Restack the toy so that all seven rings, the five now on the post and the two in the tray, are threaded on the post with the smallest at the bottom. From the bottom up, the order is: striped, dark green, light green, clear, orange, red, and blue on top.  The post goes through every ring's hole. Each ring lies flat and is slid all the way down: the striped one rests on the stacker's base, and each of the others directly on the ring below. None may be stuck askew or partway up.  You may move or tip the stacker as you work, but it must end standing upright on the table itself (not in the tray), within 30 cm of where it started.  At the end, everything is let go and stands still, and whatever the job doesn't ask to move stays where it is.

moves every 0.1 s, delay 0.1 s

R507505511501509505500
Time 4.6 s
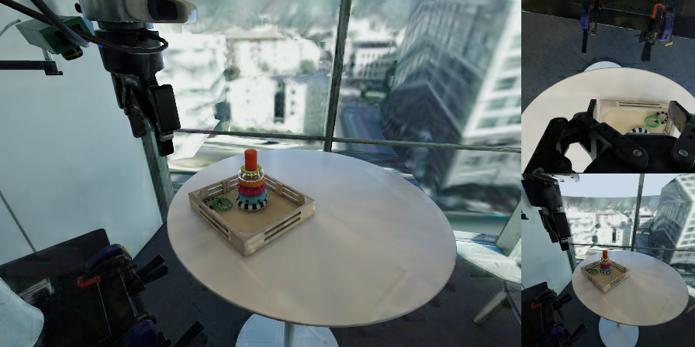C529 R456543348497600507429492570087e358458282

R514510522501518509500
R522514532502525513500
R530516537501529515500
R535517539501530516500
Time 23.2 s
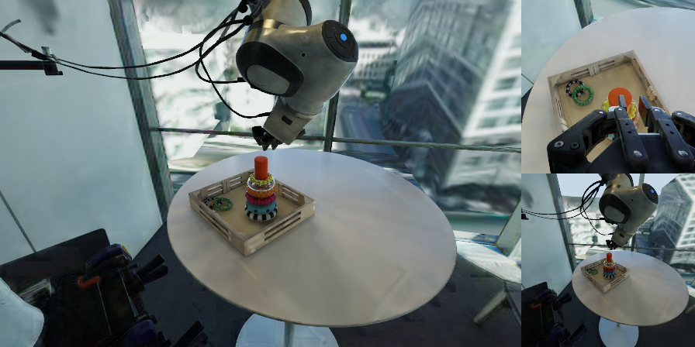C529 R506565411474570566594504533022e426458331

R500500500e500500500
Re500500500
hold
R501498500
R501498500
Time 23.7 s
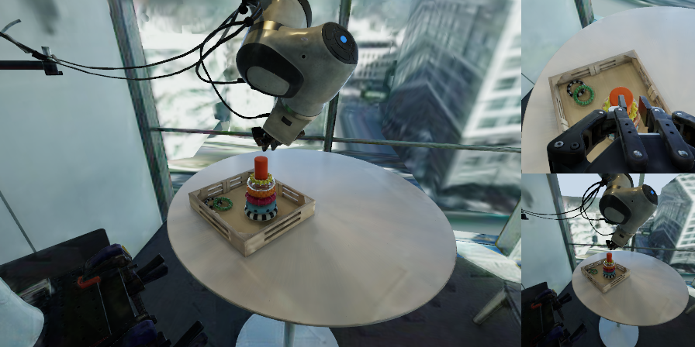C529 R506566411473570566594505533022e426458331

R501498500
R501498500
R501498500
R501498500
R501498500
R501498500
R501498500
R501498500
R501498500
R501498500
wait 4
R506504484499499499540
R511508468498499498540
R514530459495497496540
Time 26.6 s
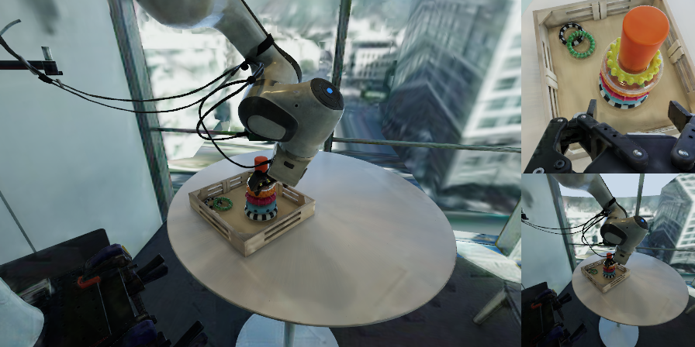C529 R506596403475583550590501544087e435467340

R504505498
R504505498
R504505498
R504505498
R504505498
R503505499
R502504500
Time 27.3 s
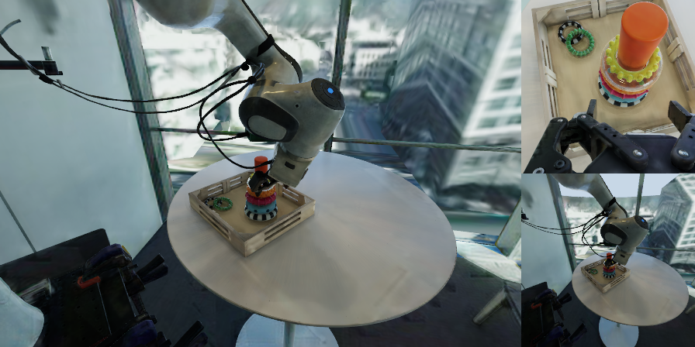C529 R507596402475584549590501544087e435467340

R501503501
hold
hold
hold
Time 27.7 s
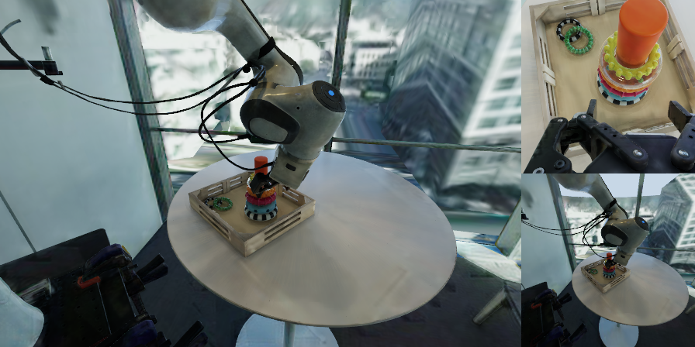C529 R508597402475584549590501544087e435467340

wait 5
R496509507
R493516513
R492519516
R491520520
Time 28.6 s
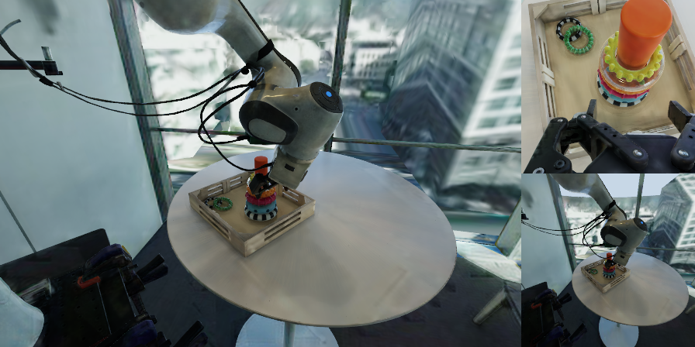C529 R506600404475584548589501545087e436468342

R493516520
R495512519
R497509517
R499505513
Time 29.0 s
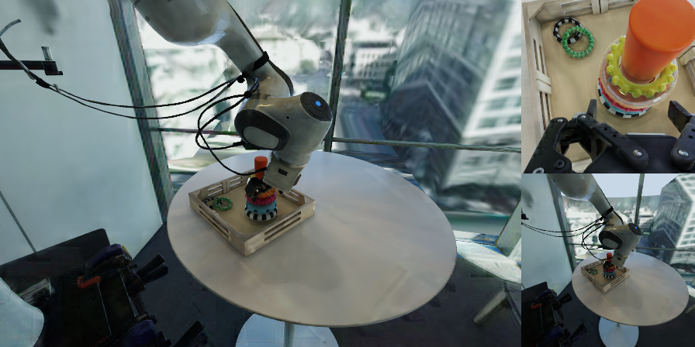C529 R504605408475585547589501545087e436470345

R499503512
R498502512
R497502513
R496502514
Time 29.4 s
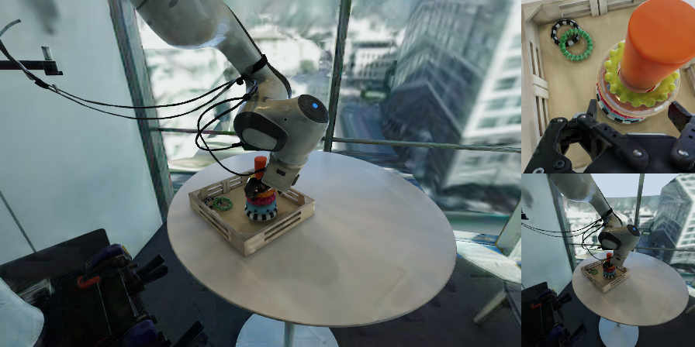C529 R503605410475585547589501545087e436471346

R496502514
R498502511
R499501509
R500501507
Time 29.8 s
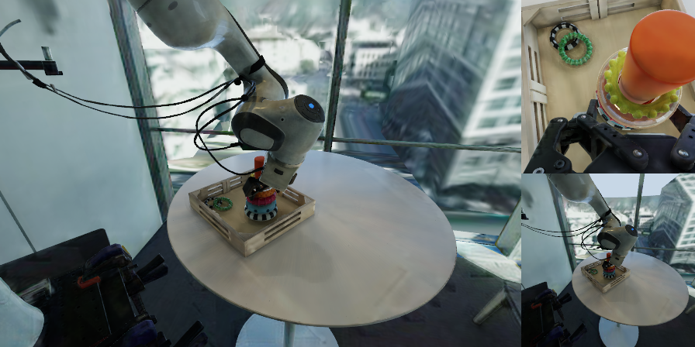C529 R502606412475585547589500546087e436472346

R500500506
R500500506
R500500506
R500500506
R500500506
R500500505
R500500503
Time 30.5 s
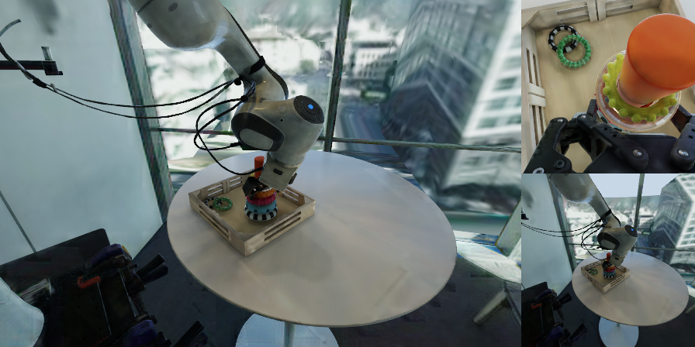C529 R502606413476584548589500545087e436472347

hold
hold
hold
hold
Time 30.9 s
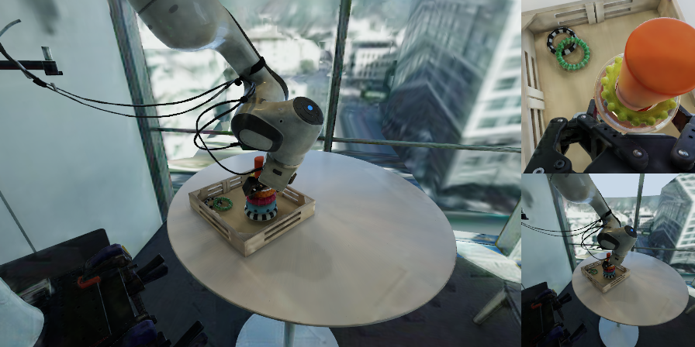C529 R502606414476584549590500544087e437472347

hold
hold
hold
hold
R500500500500500500469
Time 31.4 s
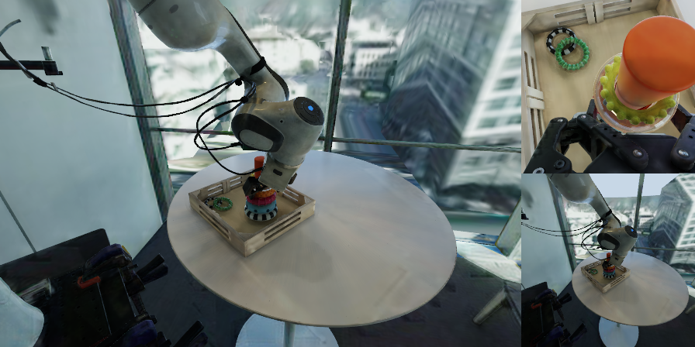C529 R502606414476584549590500544087e437472346

R500500500500500500469
R500500500500500500472
R500500499500500500474
R500500499500500500474
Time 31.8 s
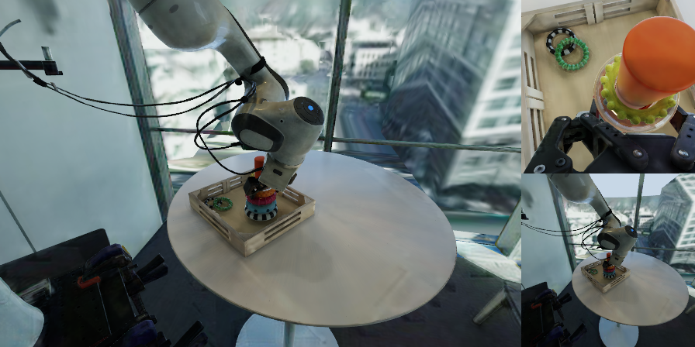C529 R502606414476584549590500544082e437472346

R500500499500500500474
R500500499
R500500499
R500500499
R499500499
R499500500
R499500500
R499500500
R499500500
R499493499
R498486498
R498486498
R498487498
R497489497
R496491497
R496492496
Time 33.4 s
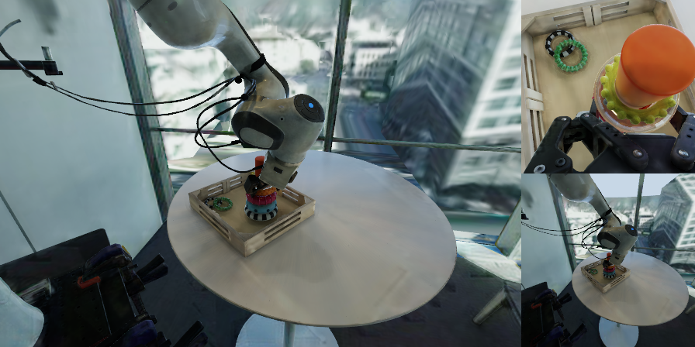C529 R503604414476584550590500543082e436471346

R496492496
R496492496
R496492496
R496492496
R496492496
R495494496
R494496496
R494498497
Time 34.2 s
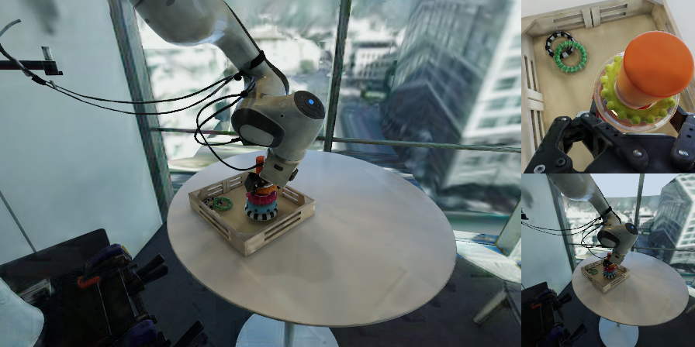C529 R503603414477584550590499543082e436471345

R494499497
R495500497
R495500497
R495500497
R495500497
R495500497
R496500497
R497499498
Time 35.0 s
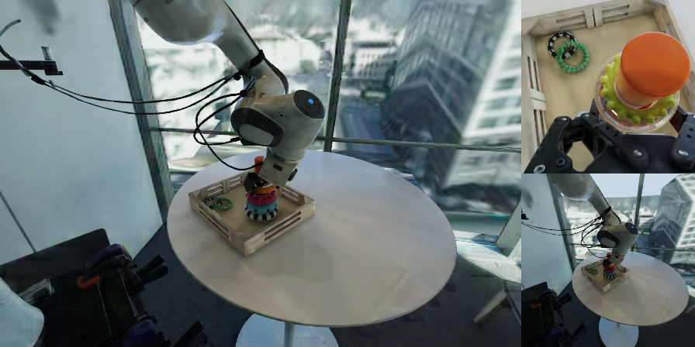C529 R502603414476584549590500544082e435470345

R498499499
hold
hold
hold
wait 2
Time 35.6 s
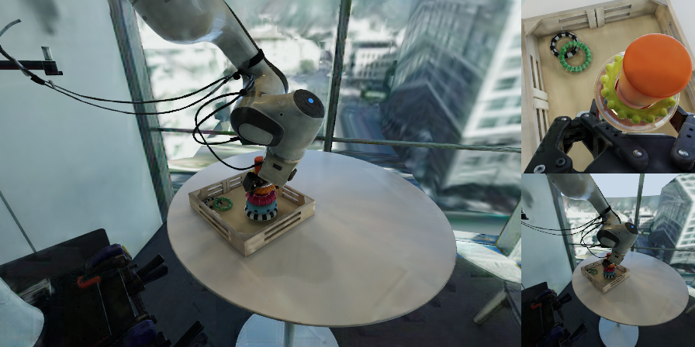C529 R502602413476584549590500544082e435470345

hold
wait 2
R497488495
R493477491
R493460492
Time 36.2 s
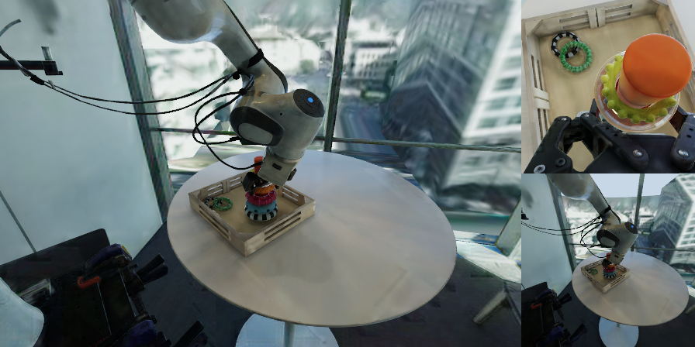C529 R502601412475584549590501544082e434468344

R494448495
R496441497
R496440499
R497441495
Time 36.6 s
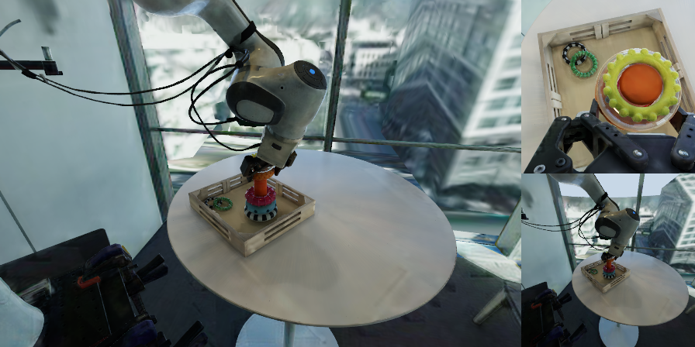C529 R501585411475584549590501544082e428462339

R499443491
R502462477500501499490
R504481465500502499490
R505497456
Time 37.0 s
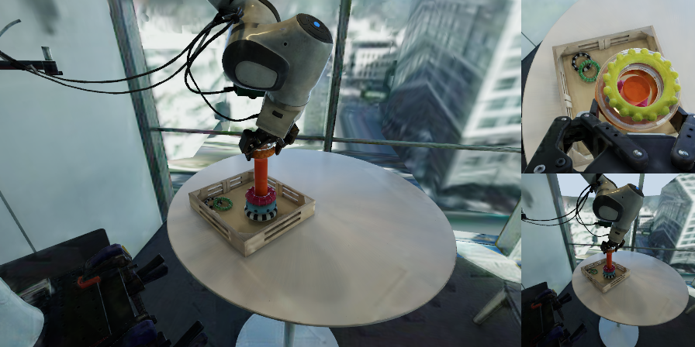C529 R501571406476584549590500543082e422456333

R504504465
R505510466501501500490
R506514466
R508518463
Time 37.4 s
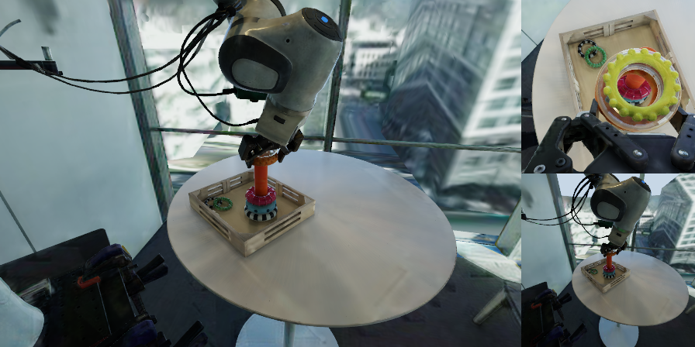C529 R502573394477584548591502540082e421455329

R508514470502500498490
R509517471
R509520471502500498490
R511524468502501498490
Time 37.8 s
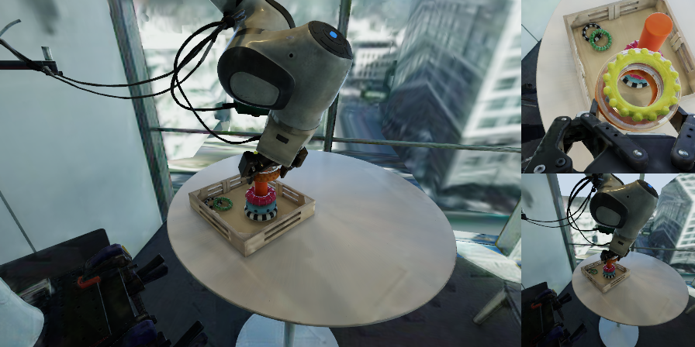C529 R502578383476584548592503540082e422455327

R512521475502501498490
R514525475503501497490
R515529475503501497490
R516534472502501497490
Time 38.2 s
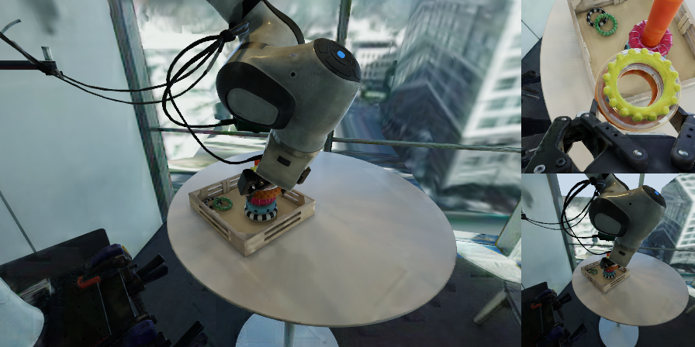C529 R502583375476584549592503539082e424455326

R516530477502501497490
R517533477501502496490
R518536477501502496490
R518540474501502496490
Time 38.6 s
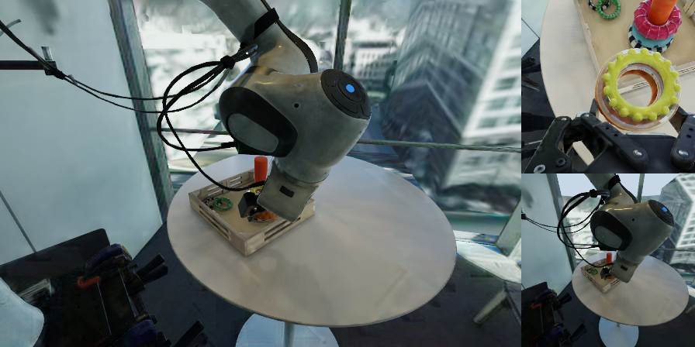C529 R503591366477584550593504538082e428457326

R517534479501501496490
R517538480501501496490
R518541481501502496490
R519546480501502496490
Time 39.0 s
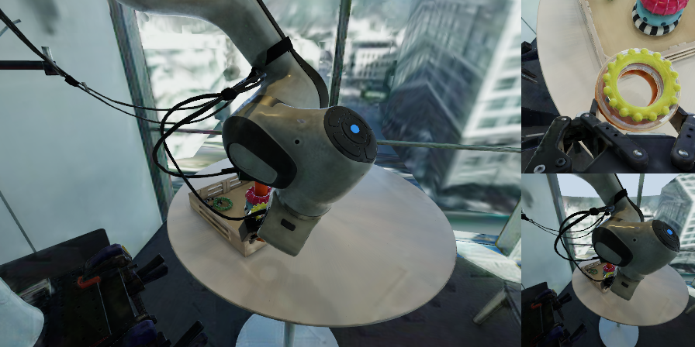C529 R504601358477583551593504536082e434461327

R519540484500501496490
R519542488500501496490
R520541494500501496490
R520540497501501496490
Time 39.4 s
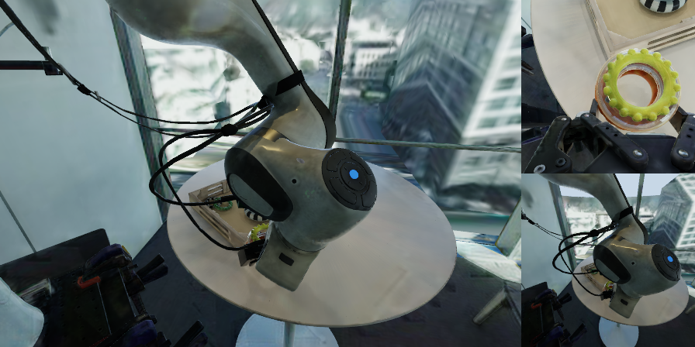C529 R504610353478583551594504534082e439466328

R520538498501501496490
R519534499501500496490
R519530501500500496490
R519526502500500496490
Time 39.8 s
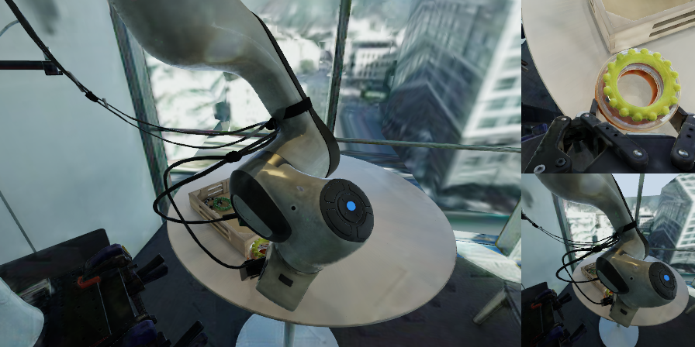C529 R504617352478583551594504534082e444470329

R518523503501500496490
R518521503501500495490
R517519502501500495490
R517519502501500496490
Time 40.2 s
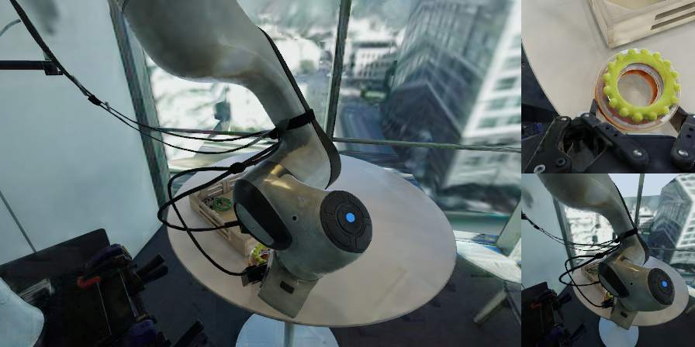C529 R504621352478583551594504534082e446472330

R516519502501500496490
R516518502501500496490
R516516502501500496490
R516514502501500496490
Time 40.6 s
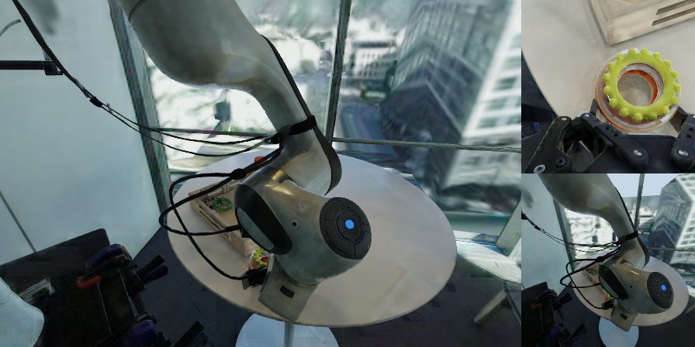C529 R504623352478583551594504534082e447474330

R516512502501501496490
R516511502501501496490
R515511502501500496514
R515511502501500496505
